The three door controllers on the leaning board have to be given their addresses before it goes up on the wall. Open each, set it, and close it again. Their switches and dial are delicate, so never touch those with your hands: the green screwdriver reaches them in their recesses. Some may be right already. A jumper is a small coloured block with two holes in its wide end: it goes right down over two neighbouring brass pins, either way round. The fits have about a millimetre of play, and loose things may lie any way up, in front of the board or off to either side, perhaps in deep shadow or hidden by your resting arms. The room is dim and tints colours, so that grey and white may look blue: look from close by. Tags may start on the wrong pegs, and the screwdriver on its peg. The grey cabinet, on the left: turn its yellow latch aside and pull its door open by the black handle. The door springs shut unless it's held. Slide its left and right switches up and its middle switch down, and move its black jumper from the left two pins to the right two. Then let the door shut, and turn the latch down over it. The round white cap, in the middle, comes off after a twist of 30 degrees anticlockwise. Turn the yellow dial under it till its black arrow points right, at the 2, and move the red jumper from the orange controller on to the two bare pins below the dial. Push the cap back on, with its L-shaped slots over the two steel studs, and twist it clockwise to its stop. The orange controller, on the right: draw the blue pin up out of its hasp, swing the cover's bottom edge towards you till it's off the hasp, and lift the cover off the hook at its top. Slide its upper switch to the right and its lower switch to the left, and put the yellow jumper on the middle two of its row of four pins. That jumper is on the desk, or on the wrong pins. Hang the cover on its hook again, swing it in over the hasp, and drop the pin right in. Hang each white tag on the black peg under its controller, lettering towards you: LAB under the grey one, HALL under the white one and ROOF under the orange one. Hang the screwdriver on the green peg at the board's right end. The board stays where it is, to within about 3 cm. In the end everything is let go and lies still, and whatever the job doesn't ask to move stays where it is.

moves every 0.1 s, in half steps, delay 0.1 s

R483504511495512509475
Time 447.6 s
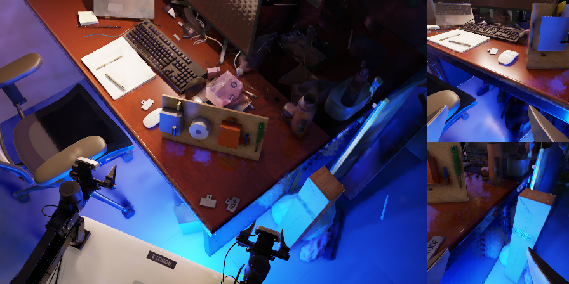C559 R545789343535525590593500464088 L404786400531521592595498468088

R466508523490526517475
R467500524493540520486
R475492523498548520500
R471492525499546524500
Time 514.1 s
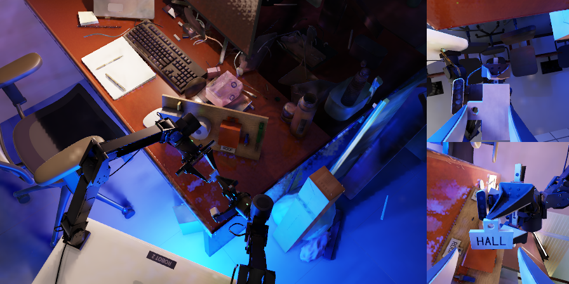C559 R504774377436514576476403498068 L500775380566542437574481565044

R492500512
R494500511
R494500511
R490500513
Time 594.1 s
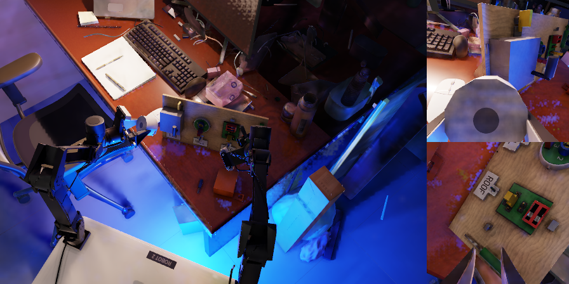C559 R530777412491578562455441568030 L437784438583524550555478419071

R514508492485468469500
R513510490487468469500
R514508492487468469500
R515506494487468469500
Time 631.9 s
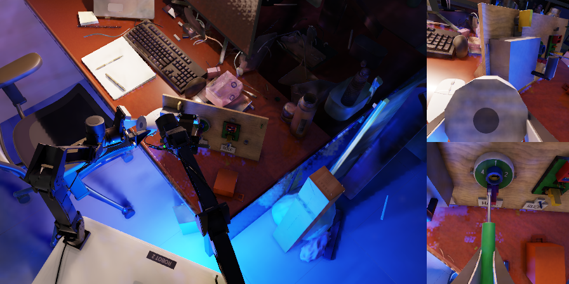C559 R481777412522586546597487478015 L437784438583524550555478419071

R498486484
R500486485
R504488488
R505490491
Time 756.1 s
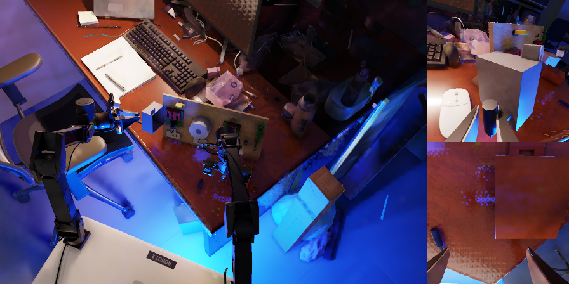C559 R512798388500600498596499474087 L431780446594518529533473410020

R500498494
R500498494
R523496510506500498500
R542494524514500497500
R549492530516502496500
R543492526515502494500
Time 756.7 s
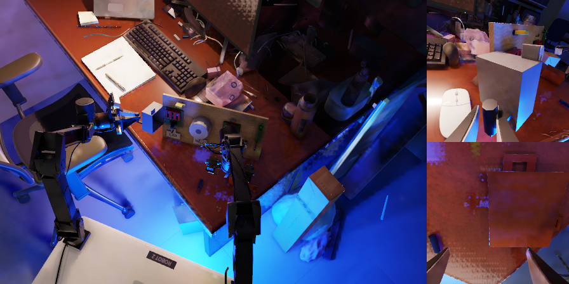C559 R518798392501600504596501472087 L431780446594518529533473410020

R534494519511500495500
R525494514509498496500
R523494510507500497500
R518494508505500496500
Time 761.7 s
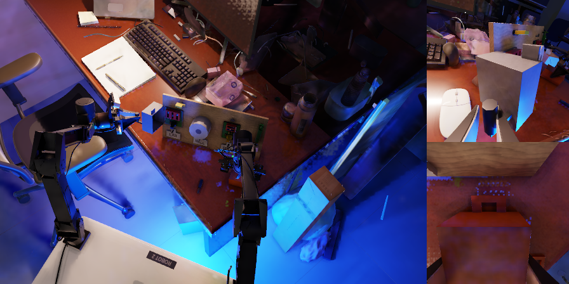C559 R526807398504599515596500472072 L431780446594518529533473410020

R500502500500500500460
R500502500500500500460
R501502502500500500460
hold
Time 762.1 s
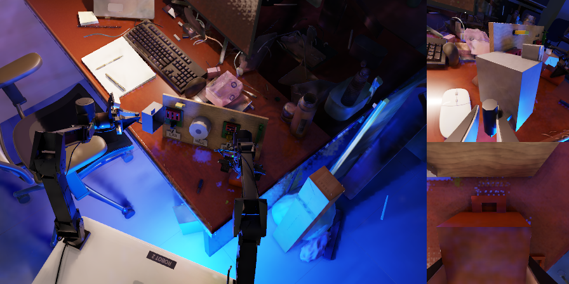C559 R526807398504599515596500472072 L431780446594518529533473410020

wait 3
R497472499504500498490
R495442498506500498490
R493430499507500497490
R485436495519502494490 L510492477502488504500
R478450489529502492490 L522486452503476507500
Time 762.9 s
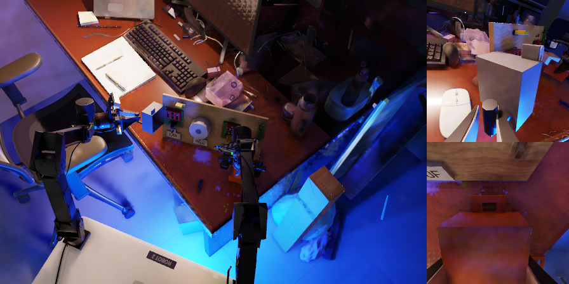C559 R525798397506598520596499473072 L431781445593519532536473411020

R474452500537502491490 L536476444506472510500
R476452514543502489490 L542476448506470510500
R480456519545502488490 L547484457504468509500
R479456524545502488490 L551488462504466509500
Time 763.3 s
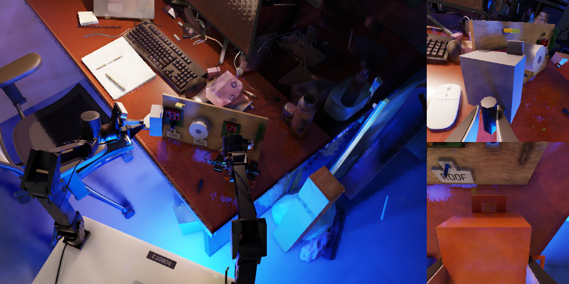C559 R520791396512591541596499474072 L439778434584525549554479419020

R482454529546502490490 L557490470504466509500
R482452531546502490490 L560490478504466509500
R483452533546502490490 L562498488503466507500
R483452533546502490490 L563502496503466507500
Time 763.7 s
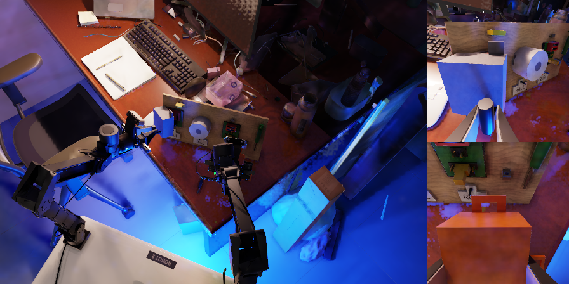C559 R517786400518577561596498474072 L451777428570529565570485430020

R482452535545502488490 L564504508504464509500
R485450538547502487490 L565500517504464509500
R486450545547502489490 L548504517503472507500
R487450548547502489490 L531504513502480504500
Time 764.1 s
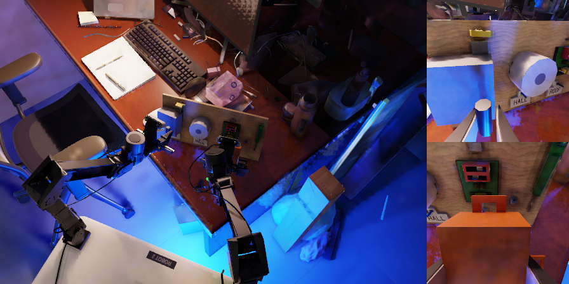C559 R514780405523558578596497473072 L464778430554532578583492445020

R491458553544502491490 L515500509501490502500
R495470552536502492490 L504498505
R499476535524502496490 L503496501
R502482527514500498490 L504498500501500497518
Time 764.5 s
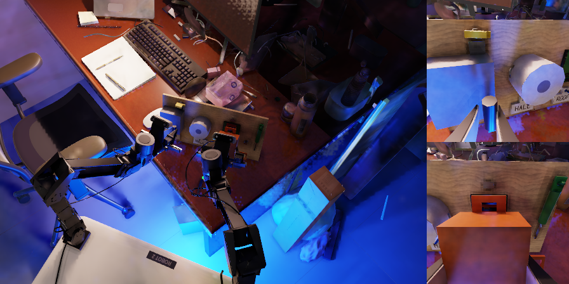C559 R512777414526541587596497473072 L465779431550532580586493449020

R506490526509500501490 L504498500501500497518
R507494527507500501490 L503496501501500497510
R502490525507500501490 L503494501
R499488524507500501490 L504494498
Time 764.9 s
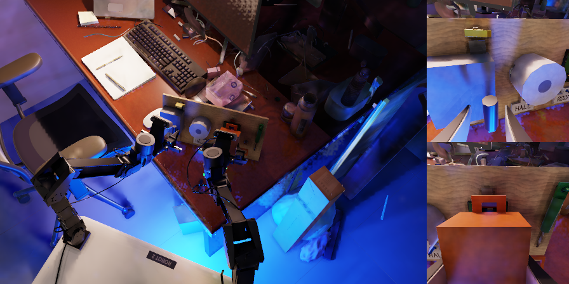C559 R514778417527540588596497472072 L465779431550532581586493450038

R500488522507500501490 L504494498
R502490521507500501490 L504494498
R502488521508498503490 L504494498
R500486515508498503490 L504494500
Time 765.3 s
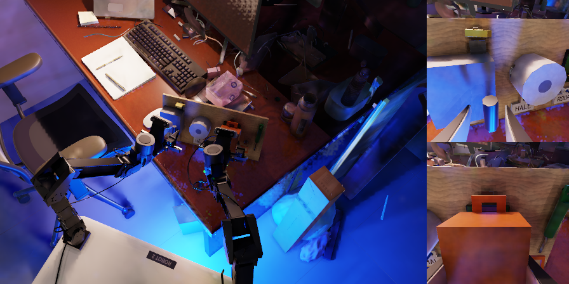C559 R515779420527540588596497472072 L465779431550532581586493450038

R498484512507498501490 L504494498
R497484508507500501490 L504494498
R496484506507500501490 L504494498
R498484505507500501490 L504494498
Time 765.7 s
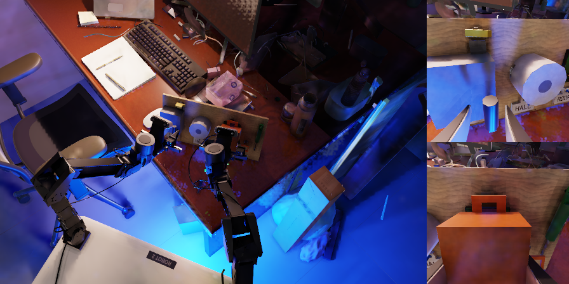C559 R515779421527540588596497472072 L465779431550532581586493450038

R498484505507500501490 L504494498
R498484505507500501490 L503494501
R498484505507500501490 L503496501
R498484505507500501490
R497488503
R497492503
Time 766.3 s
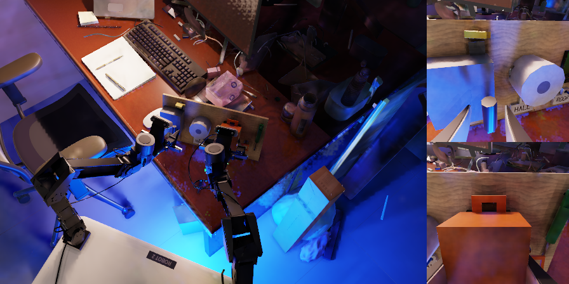C559 R515778421526538589596498472072 L465779431550532581586493450038

R498496501
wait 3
R501500502
R502504504499500503490
R502504504
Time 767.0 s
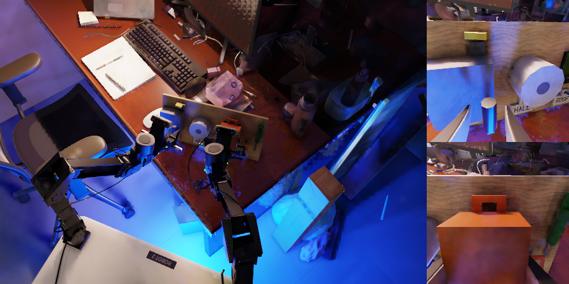C559 R514777421526537589596498472072 L465779431550531581586493450038

R501504502
R500504500
R500504500
R500504500
R500504500
R500504500
R500504500
hold
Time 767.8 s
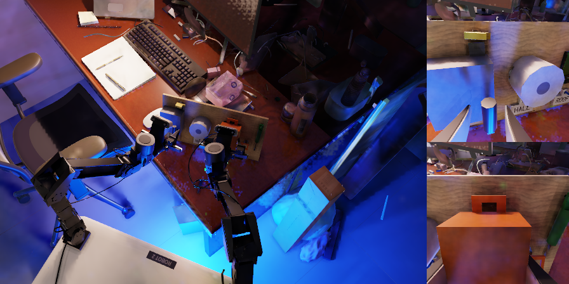C559 R515778422526538589596499472072 L465779431550531581586493450038

hold
hold
hold
R500500504
R501500508
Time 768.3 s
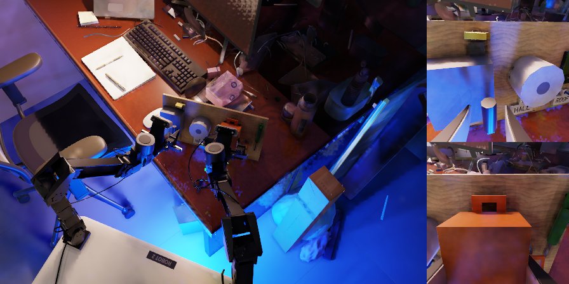C559 R514778422526538589596499472072 L465779431550531581586493450038

R502500506
hold
hold
hold
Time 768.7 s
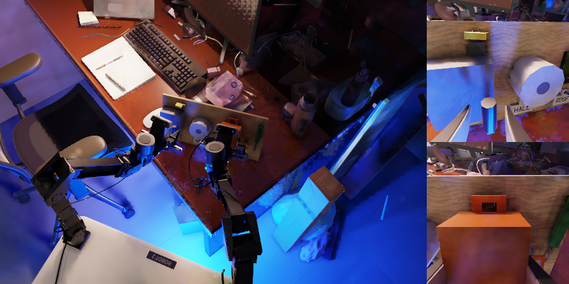C559 R515778423526538589596499472072 L465779431550531581586493450038

hold
R502502504
R501504508
R504504509
R504502509
R503500507
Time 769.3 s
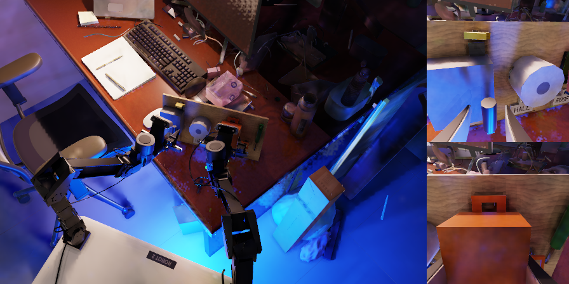C559 R515778424526538589596499472072 L465779431550531581586493450038

R502500504
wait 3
R503502503
R503504507
R502504506
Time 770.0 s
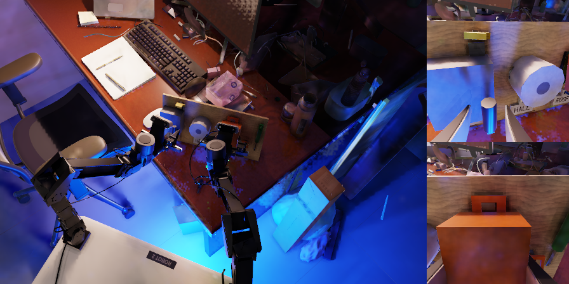C559 R515779425526538589596499473072 L465779431550531581586493450038

hold
hold
hold
R502500499
R500504500
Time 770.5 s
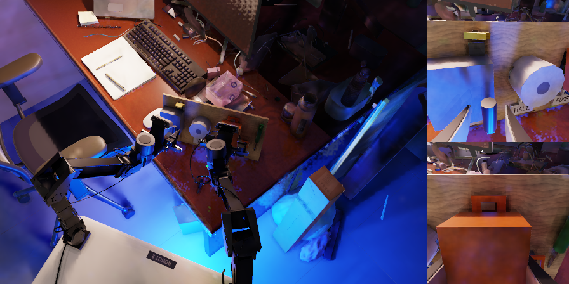C559 R515779425526538589596499473072 L465779431550531581586493450038

R499508498
R499510498
R500508500509500496490
R502510504517500493490
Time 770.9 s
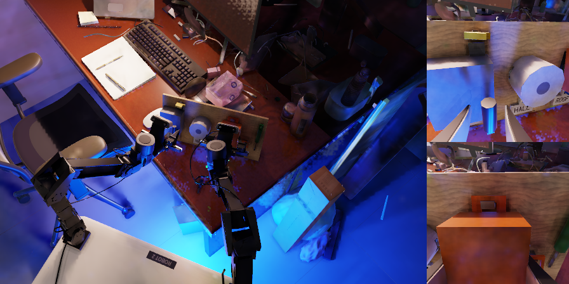C559 R515780425525537590596499473072 L465779431550531581586493450038

R500508506521500494490
R500506506519502494490
R501506508519502494490
R501506508519500494490
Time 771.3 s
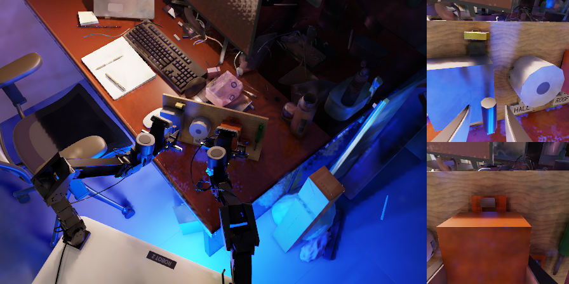C559 R516782427527524593596499472072 L465779431550531581586493450038

R500502504513500495490
R500500500506500498490
hold
hold
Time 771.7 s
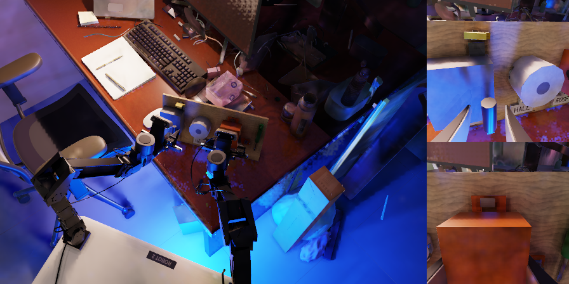C559 R516782428528518594596499472072 L465779431550531581586493450038

hold
hold
R498502501500500500517
R498502501500500500517
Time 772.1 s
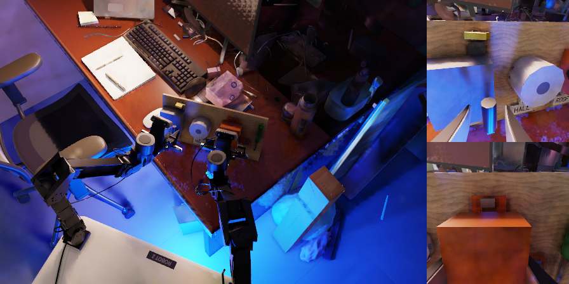C559 R516782427528518594596499472073 L465779431550531581586493450038

R500500500500500500515
hold
R497504499
R499504498
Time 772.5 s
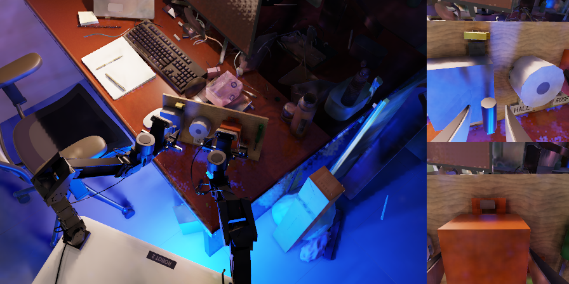C559 R516782428528518594596499472087 L465779431550531581586493450038

R499504498
R497504499
R498504501
R489498472496500500500 L494490479498498496500
R479492444492500501500 L486480456496496491500
R478488446494498500500 L484480457494494491500
R479502459484500504460 L486486476489488483485
R479520465473500507460 L488490487486482476485
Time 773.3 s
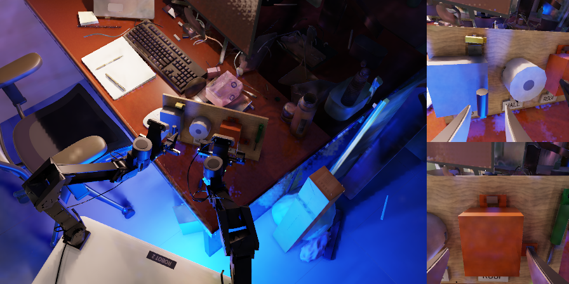C559 R512780418527524593596499473064 L464774425550529582587482454028

R473530461463500511460 L491488493483480470491
R472536462457500511468 L492486497482480466500
R470538458455500512480 L494486500482480466500
R471540456455500512492 L495484504483478464500
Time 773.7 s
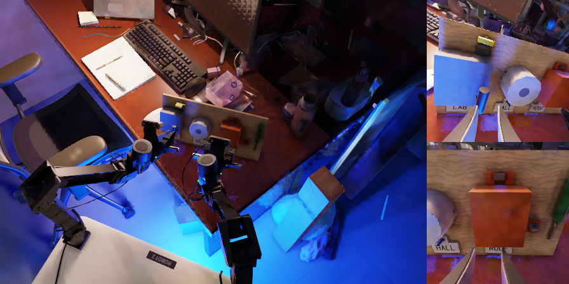C559 R507784413525543587596498473024 L463772424546528584586463465023

R470538454455500512500 L496486506483478464500
R468538455455500512500 L496488510482478466500
R468536453455500512500 L498490512482480466500
R470538452453500513500 L498492512482480466500
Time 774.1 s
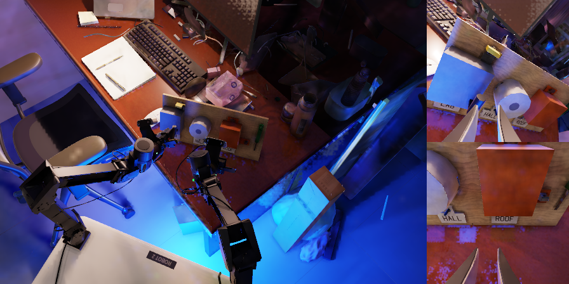C559 R502788406521565573596499473023 L463768426542527587578441481023

R471544449453500511500 L498494512482480466500
R470544447453500511500 L497494514482478466500
R469540446453500511500 L497494514482478466500
R469538446453500511500 L497494514482480466500
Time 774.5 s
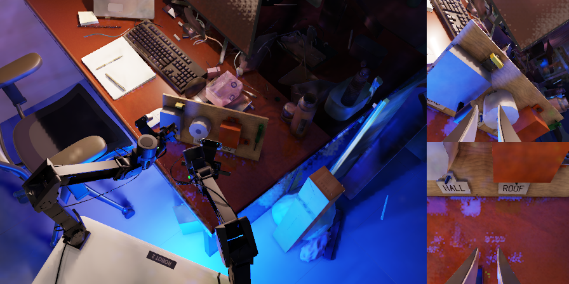C559 R496794400515583554596499474023 L464766428537527589564423497023

R471538445453500511500 L498496516482480466500
R470538443453500511500 L499496520480480467500
R474534448456500509500 L500498522481478469500
R479532453462500507500 L499498524483478468500
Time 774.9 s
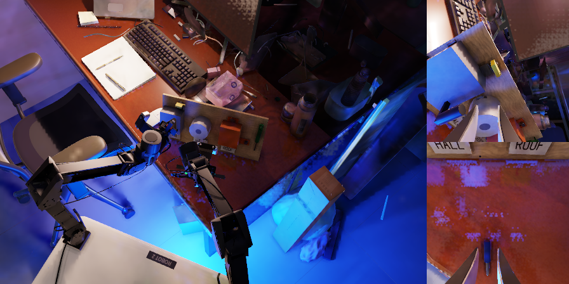C559 R490799393509594532597500474023 L465764431533529590545412512023

R488540466474500504500 L499502529482478466500
R494546474484500502500 L498502533483480468500
R498534484489500500500 L496504523487486479500
R500516489494500500500 L498508520491490489500
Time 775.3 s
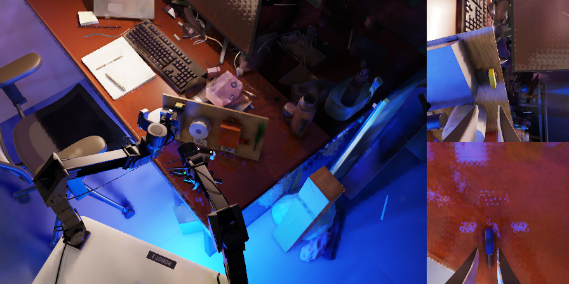C559 R489806390507597523597499474023 L466763436529531591525406524023

R500506489 L502510521493494494500
R502504488 L500510522494494496500
R502504488493500499500 L500510517497496497500
R502502488493500499500 L500508517497496497500
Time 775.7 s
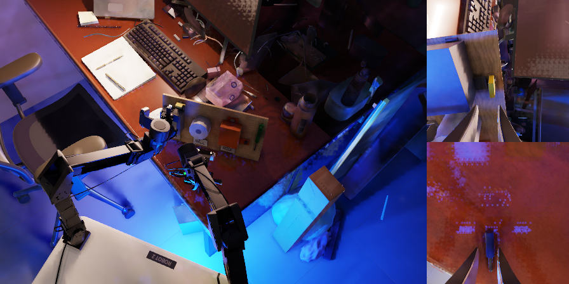C559 R489806390506597523597500474023 L467764440527533591520406528023

R502502488494500500500 L502506516497498497500
R503504486493500499500 L502504516496498495500
R503504486493500499500 L502506514
R503504486495500498500 L499508509
